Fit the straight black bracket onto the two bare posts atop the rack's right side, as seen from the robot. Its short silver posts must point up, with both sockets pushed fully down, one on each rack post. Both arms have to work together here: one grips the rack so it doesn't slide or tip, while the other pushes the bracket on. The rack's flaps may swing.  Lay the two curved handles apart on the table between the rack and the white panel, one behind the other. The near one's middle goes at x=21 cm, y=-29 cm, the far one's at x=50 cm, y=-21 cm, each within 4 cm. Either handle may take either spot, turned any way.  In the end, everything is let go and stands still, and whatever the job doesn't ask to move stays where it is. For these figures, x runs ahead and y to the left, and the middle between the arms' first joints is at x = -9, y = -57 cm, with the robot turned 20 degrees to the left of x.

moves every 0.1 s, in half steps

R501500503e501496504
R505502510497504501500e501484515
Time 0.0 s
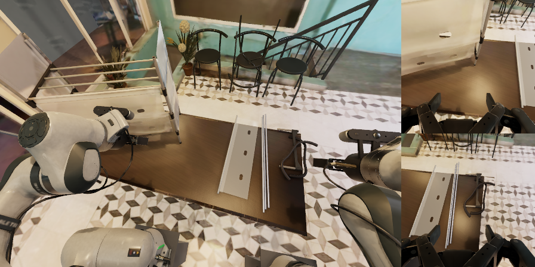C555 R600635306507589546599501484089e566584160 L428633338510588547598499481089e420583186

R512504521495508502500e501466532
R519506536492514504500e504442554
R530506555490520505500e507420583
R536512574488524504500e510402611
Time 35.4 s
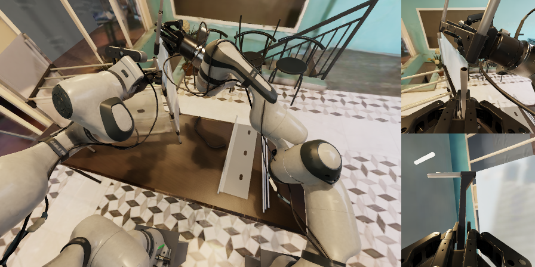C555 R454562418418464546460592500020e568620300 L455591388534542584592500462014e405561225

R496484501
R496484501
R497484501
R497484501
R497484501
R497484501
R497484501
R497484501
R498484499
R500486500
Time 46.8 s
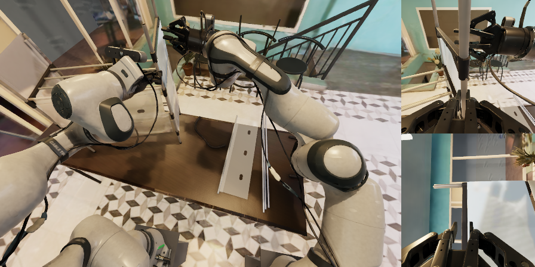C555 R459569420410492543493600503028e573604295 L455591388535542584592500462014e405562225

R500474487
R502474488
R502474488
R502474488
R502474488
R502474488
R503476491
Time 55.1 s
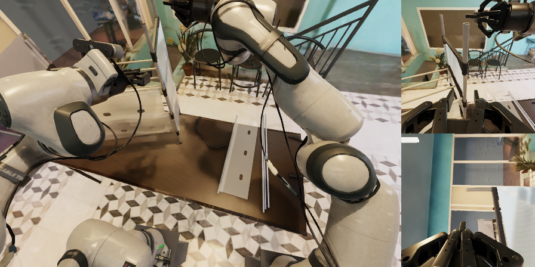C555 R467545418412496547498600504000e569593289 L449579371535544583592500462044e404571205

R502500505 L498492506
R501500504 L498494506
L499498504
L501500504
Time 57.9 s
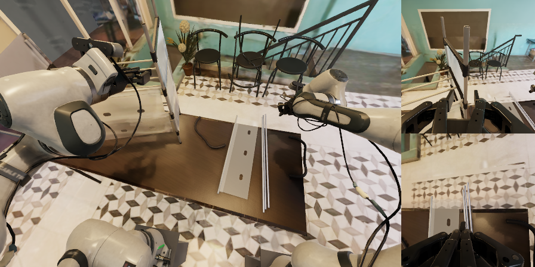C555 R605683399483594528593525472000e618586266 L449578372534543584593500462044e404570205

R624596334471494473500e509460439
R646612290465496473500e510458429
R643610268462496476500e508458429
R602582313469494481500e499462442
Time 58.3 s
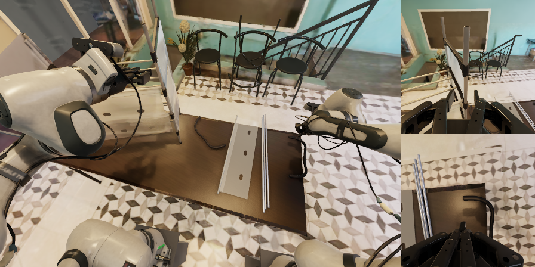C555 R630701372494599511594509466000e622583258 L449578372534543584593500462044e404570205

R580566327473494486500e497464448
R541540370481492489500e490468463
R515522410486490491500e484470473
R495508441492488493500
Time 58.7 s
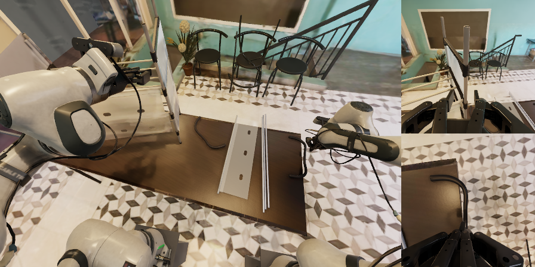C555 R640708356498600502593503463000e624582253 L449578372534543584593500462044e404570205

R486500461493488495500
R483498469495488496500
R484498473497488497500
R483500475497488497500
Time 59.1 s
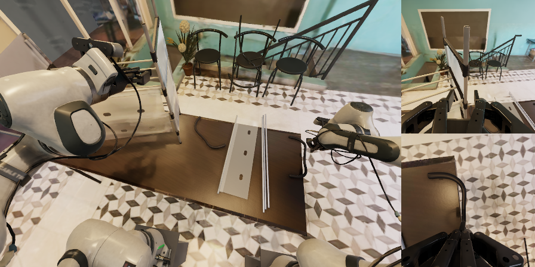C555 R641708355499600501593502464000e623581253 L449578372534543584593500462044e404570205

R483500475497488497500
R483500475497488497500
R483500475497488497500
R483502475497488497500
R481502474497488497500
R484500480499490497500
R487500483499492497500
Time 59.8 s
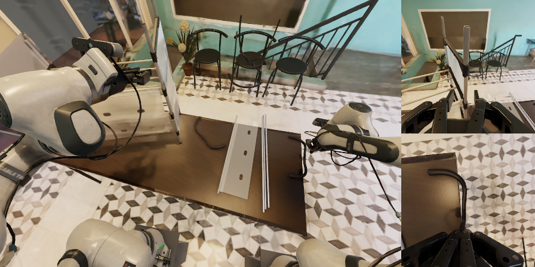C555 R640708354499600500594501465000e623580253 L449578372534543584593500462044e404570205

R490498486498492499500
R489500488500492500500
R489500488500492500500
R489500488500492500500
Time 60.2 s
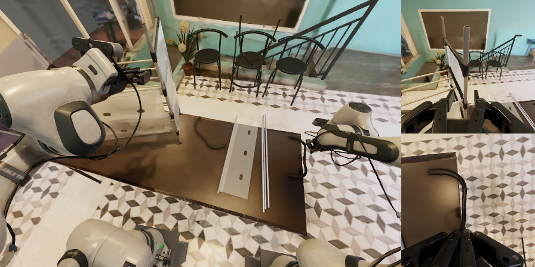C555 R640708354500600500594500466000e622580253 L449578372534543584593500462044e404570205

R489500488500494500500
R489500488500494500500
R489500488500494500500
R489500488500494500500
R489500488500494500500
R491500490
R492498493
R494498498
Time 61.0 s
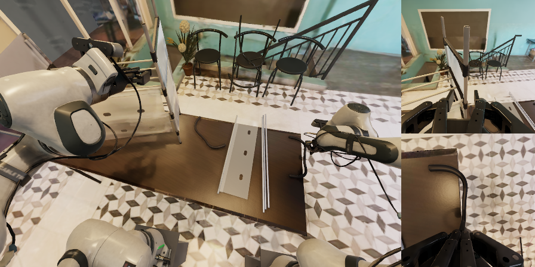C555 R639708352500600499595500468000e622579252 L449578372534543584593500462044e404570205

R496498501
R495498502
R497500503
R497500503
R496530505502500501536
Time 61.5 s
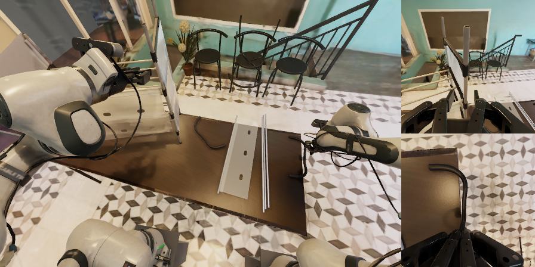C555 R639708352500600499595499468002e622579252 L449578372534543584593500462044e404570205

R497554509502500501536
R495572513502500501533
R496564518504502501523
R495564521504504501514
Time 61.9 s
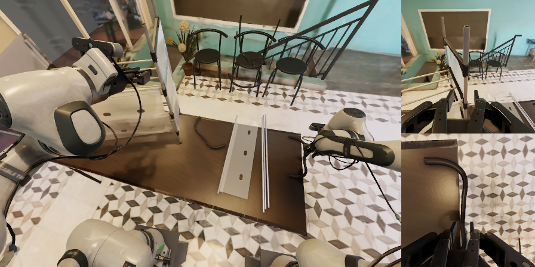C555 R638714350500600498596499471033e624581254 L449578372534543584593500462044e404570205

R496556522504506501505
R498552523504506501500
R500548525504506499500
R501538526504506499500
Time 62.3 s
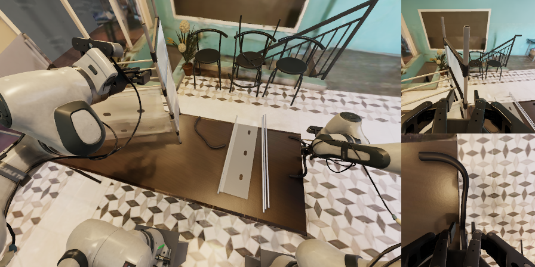C555 R638720350500600499596500471036e625584255 L449578372534543584593500462044e404570205

R501536526503506499500
R501534526503506499500
R501534526503506499500
R501536526504506499500
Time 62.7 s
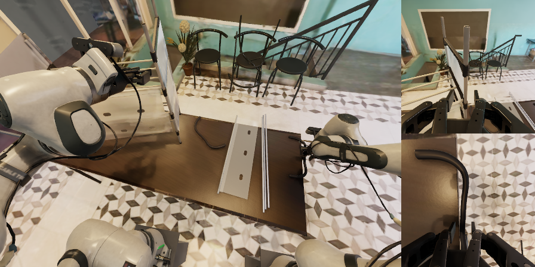C555 R638722350500600499596500471036e626585256 L449578372534543584593500462044e404570205

R502538524504506501500
R502534524502506501500
R502528524503506499500
R500522523503506499500
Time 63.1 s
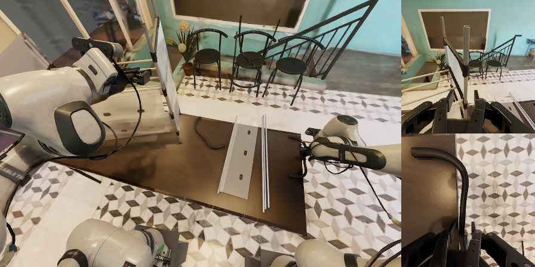C555 R638724350499600499596500471036e627587257 L449578372534543584593500462044e404570205

R500520523503506499500
R500518523503506499500
R501518522503506499500
R501518522503506499500
R501518522503506499500
R501518522503506499500
R501518522503506499500
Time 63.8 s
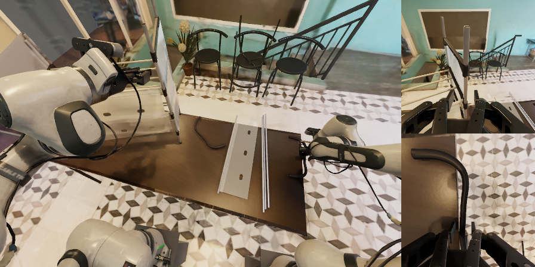C555 R638725351500600499595500470036e627587258 L449578372534543584593500462044e404570205

R500518519
R500514513
R502508507
R501506503
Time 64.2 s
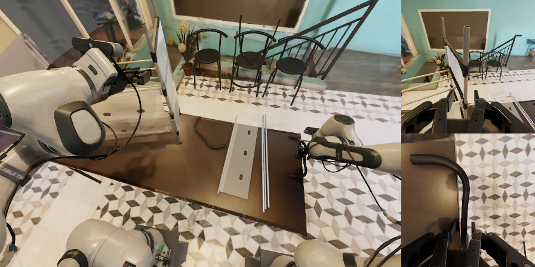C555 R638726353500600500595499468036e627589259 L449578372534543584593500462044e404570205

R500506500
R501506498
R499506497
R499506497
R499506497499500502464
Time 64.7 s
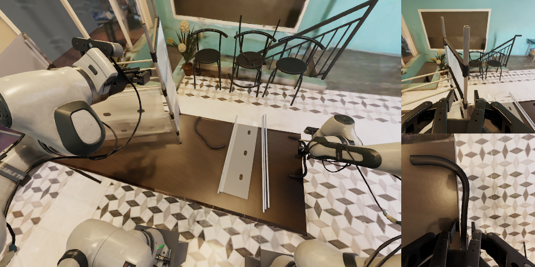C555 R638726354500600500595499468034e627589259 L449578372534543584593500462044e404570205

R499506497499500502464
R499506496499500502467
R500506494499500502478
R503508492499500502487
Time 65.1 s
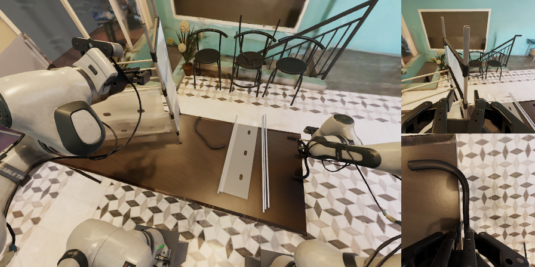C555 R638726354500600500595500468013e627589259 L449578372534543584593500462044e404570205

R503508492499500502487
R503508492499500502487
R503508492
R503508492
R503508492
R503508492
R503508492
R484466490
R468424489
R435402486499494502490
R409386475497490501490
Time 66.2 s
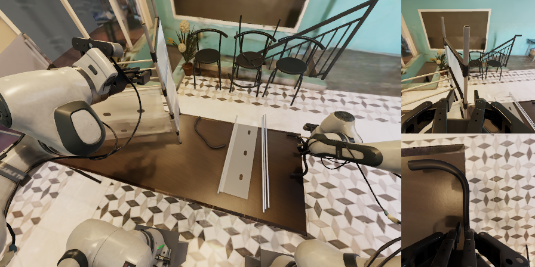C555 R634720358499600503595502469013e626586258 L449578372534543584593500462044e404570205

R394406459494486500490
R391432447492484497490
R395456442491484497490
R424472444490490499490
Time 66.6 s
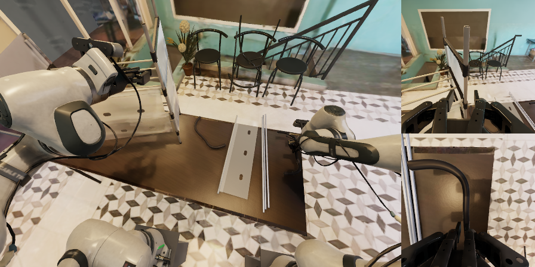C555 R618711357500600503597501477013e619579256 L449578372534543584593500462044e404570205

R427480449492490499490
R422484456494490500490
R408484459494488500490
R423484467496490499490
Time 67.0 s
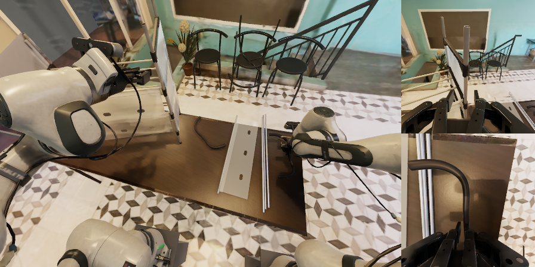C555 R607711354499600501599501483013e616577256 L449578372534543584593500462044e404570205

R420484468497490497490
R418484469499490497490
R408484468499488497490
R426486470499490497490
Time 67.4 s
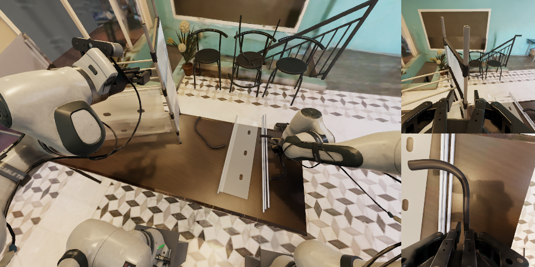C555 R594711352498600501599502490013e613575257 L449578372534543584593500462044e404570205

R424486469497490497490
R422486468498488495490
R413488470499486496490
R430488471499490496490
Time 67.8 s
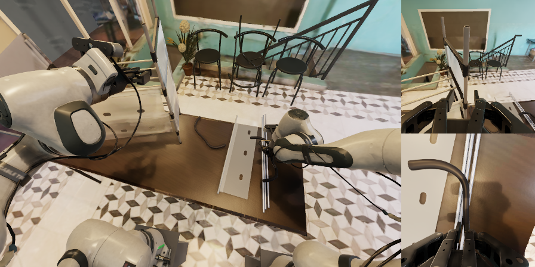C555 R581711351498600500600502496013e609574259 L449578372534543584593500462044e404570205

R430488471499490496490
R427488472499488496490
R417490471499486496490
R433490474500488494490
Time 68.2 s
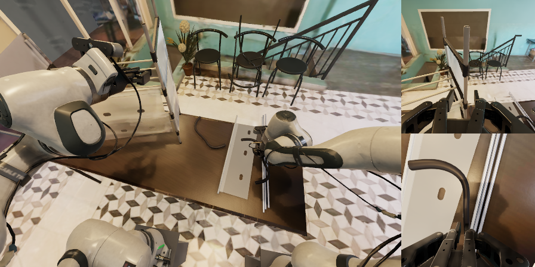C555 R569711349497600500600503502013e606574261 L449578372534543584593500462044e404570205

R431490474500488494490
R428490475500486494490
R422490475500486494490
R436492476500488494490
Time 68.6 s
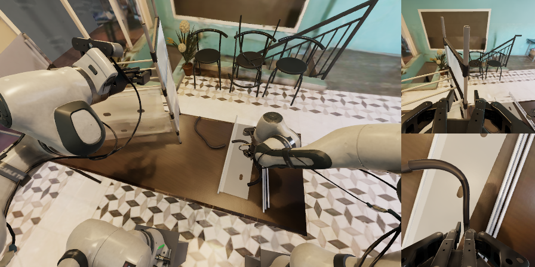C555 R557710348497600500600503509013e602574263 L449578372534543584593500462044e404570205

R434492477500488494490
R430494477500486494490
R421494477500484494490
R435494479499488496490
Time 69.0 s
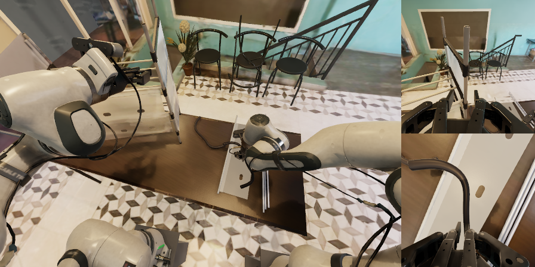C555 R545710346499600501599501515013e598574266 L449578372534543584593500462044e404570205

R430496482499488496490
R427496485499486496490
R418496486499486497490
R434496488497488497490
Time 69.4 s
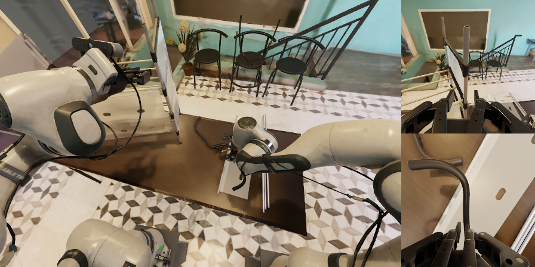C555 R532710344498600502598502522013e594575269 L449578372534543584593500462044e404570205

R434498488498488495490
R433498487496486494490
R424500488496486494490
R440500490496488494490
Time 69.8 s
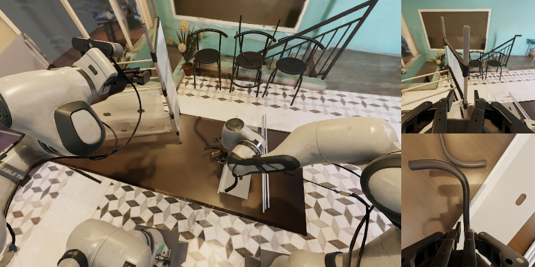C555 R520710343497600501596502528013e591577273 L449578372534543584593500462044e404570205

R438500491498488493490
R435500492498488493490
R425500491498486493490
R441500492498488493490
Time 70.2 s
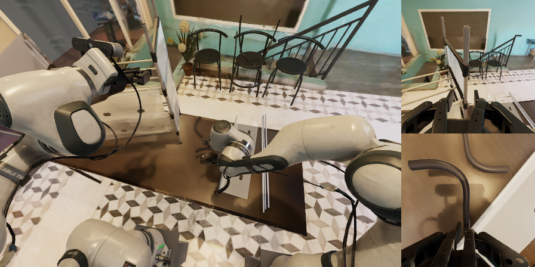C555 R508711342497600501594502535013e586580277 L449578372534543584593500462044e404570205

R438504491498490493490
R435508492498490493490
R426510493498490493490
R443508495498492493490
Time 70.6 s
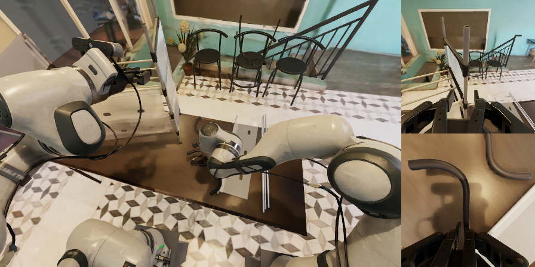C555 R498712340498600502592502539013e581583281 L449578372534543584593500462044e404570205

R442516497498492495490
R446522498498494495490
R446526498498494495490
R465518498498496493490
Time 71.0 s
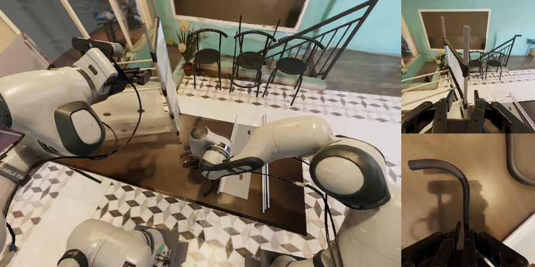C555 R487717339498600501590502543013e575588285 L449578372534543584593500462044e404570205

R473520499498498493490
R482518502498498493490
R486518504500498494490
R489518502
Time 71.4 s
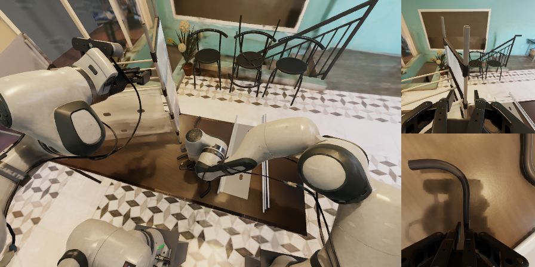C555 R483720339498600501590502543013e572592288 L449578372534543584593500462044e404570205

R494514500
R497512501
R501510503
R503508503
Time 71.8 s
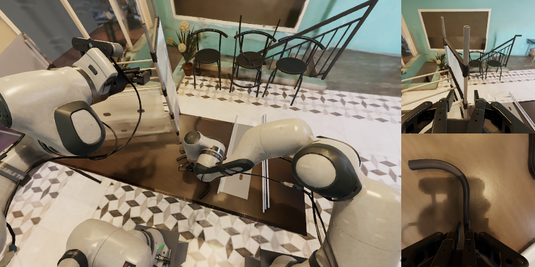C555 R481724339499600500590501544013e570594290 L449578372534543584593500462044e404570205

R503508503
R501504503
hold
R501496503
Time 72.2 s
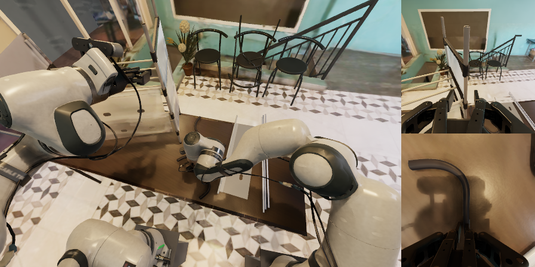C555 R481726339499600501590500544013e570595290 L449578372534543584593500462044e404570205

R502496501
R502496501
R502496501
R502496501
R504496501
R504496501
R504496499
R504496499
R504496499
R504496499
R504496499
R504496499
R504496499
R503496499
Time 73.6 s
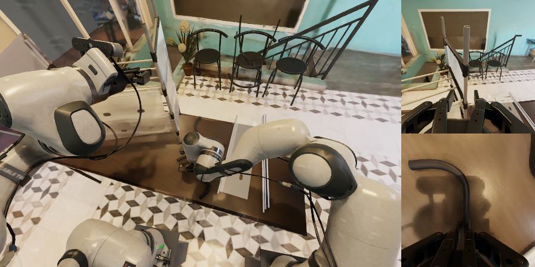C555 R481726339500600501590500544013e569595290 L449578372534543584593500462044e404570205

R502496501
R503496499
R503496499
hold
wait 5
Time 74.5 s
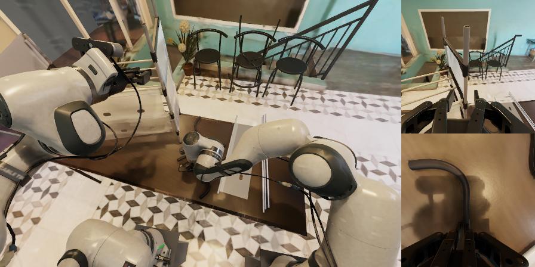C555 R481726339500600501590499544013e569595290 L449578372534543584593500462044e404570205

R501492498500500500531
R501486498500500500531
R501460498500500500531
R501434498498500499522
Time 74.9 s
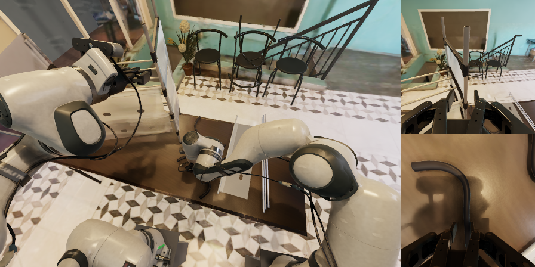C555 R481724340501600501590498544036e570594290 L449578372534543584593500462044e404570205

R501402496497502501513
R504380495
R506368494
R510366489
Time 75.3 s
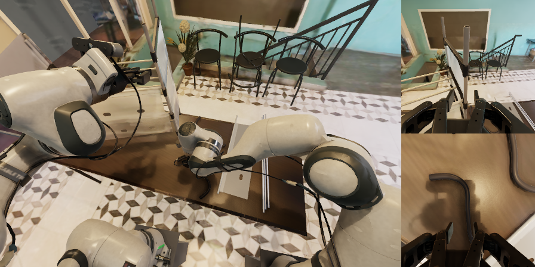C555 R480707341501600502591498541045e572587285 L449578372534543584593500462044e404570205

R513408488496494501500
R514450486496494501500
R512484485495494502500
R510502484492494504500
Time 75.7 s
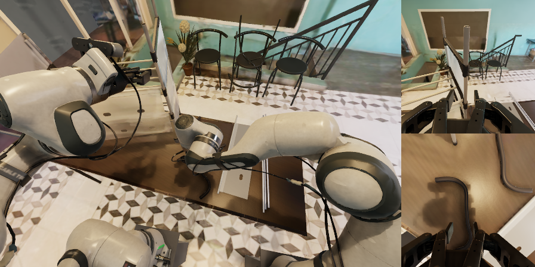C555 R481697341502600504591496542045e573582281 L449578372534543584593500462044e404570205

R507504486492494504500
R507502487492496504500
R504500489494496506500
R504500489494496506500
R504500489494496506500
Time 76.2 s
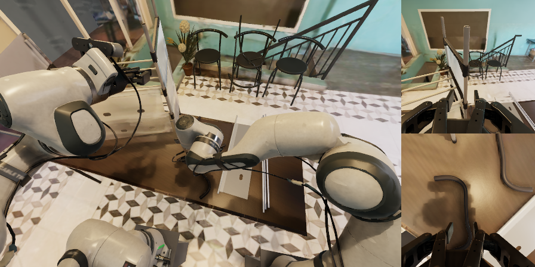C555 R481698340503600503591496542045e573582281 L449578372534543584593500462044e404570205

R501500490494496506500
R501498490494496506500
R500498494496496505500
R498498493496496505500
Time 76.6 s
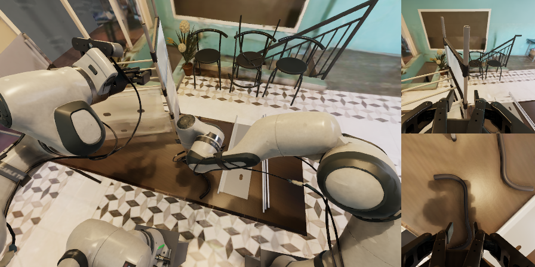C555 R482698340502600502591497542045e573582281 L449578372534543584593500462044e404570205

R498498493496496505500
R498498493496496505500
R498498493496496505500
R498498493496496505500
R498498493496496505500
R499498497
hold
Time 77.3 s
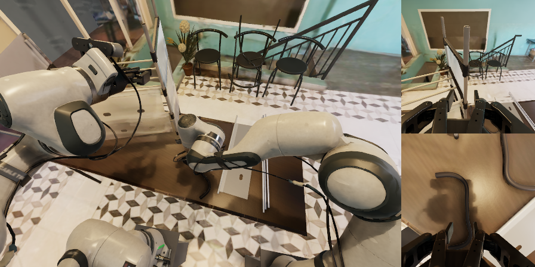C555 R482698339501600500590499544045e574582281 L449578372534543584593500462044e404570205

hold
R496500501
R494500500
R496500501
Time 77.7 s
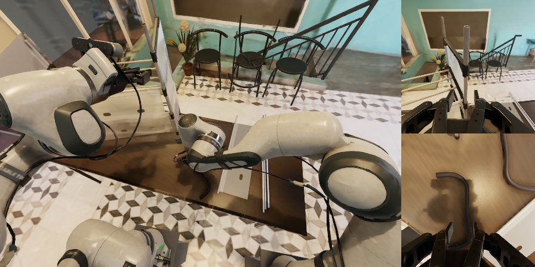C555 R482698339501600500590500544045e574582281 L449578372534543584593500462044e404570205

hold
hold
hold
hold
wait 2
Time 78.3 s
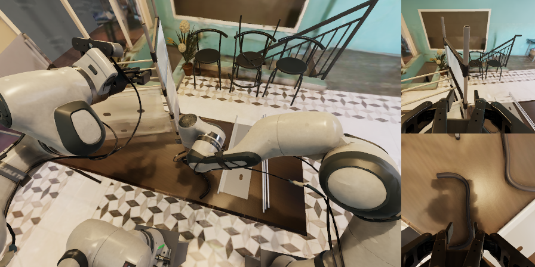C555 R481698339500600500590500544045e574582281 L449578372534543584593500462044e404570205

hold
hold
hold
hold
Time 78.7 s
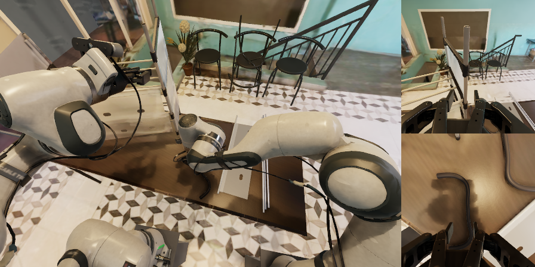C555 R481698339500600500590500544045e574582281 L449578372534543584593500462044e404570205

hold
hold
hold
hold
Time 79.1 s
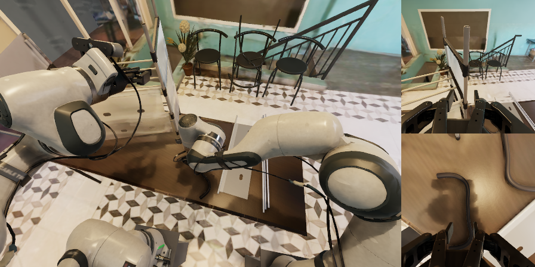C555 R481698339500600500590500544045e574582281 L449578372534543584593500462044e404570205

done
